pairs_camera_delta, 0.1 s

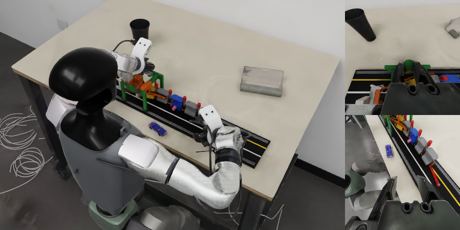R 89 62 1085, -39 -3 92, 85 -39 35, 41. L -79 -177 1259, 43 -5 90, 84 40 -37, 18. Camera 923, 0 -68 -73

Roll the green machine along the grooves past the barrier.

R: position x=+0 y=+0 z=+0 rotation rx=+0.0 ry=+0.0 rz=+0.0 grip=+1 | L: position x=-19 y=-10 z=+9 rotation rx=-0.1 ry=+0.0 rz=-0.5 grip=-18
